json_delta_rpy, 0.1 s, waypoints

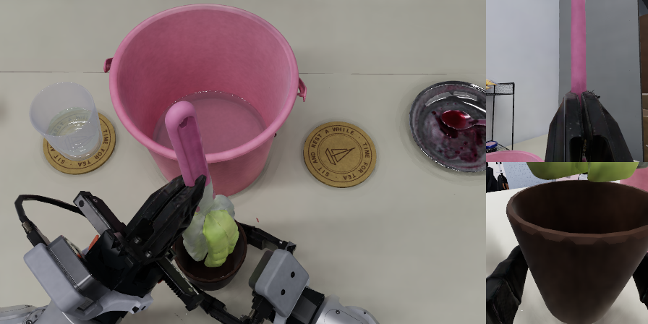R 247 -20 77, 48 87 -10, 88 -48 0, 73. L 241 -15 313, 58 -60 55, -72 -69 1, 2. Camera 82 -59 693, 42 2 -91, 4 -100 0

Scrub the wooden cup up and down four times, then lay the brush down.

{"right": {"position": {"x": 0.8, "y": -0.1, "z": -0.3}, "rotation": {"roll": 0.1, "pitch": 0.0, "yaw": -0.3}, "grip": 0.39}, "left": {"position": {"x": -0.5, "y": -0.1, "z": -21.2}, "rotation": {"roll": -0.5, "pitch": 0.3, "yaw": 0.6}, "grip": 0.00}}
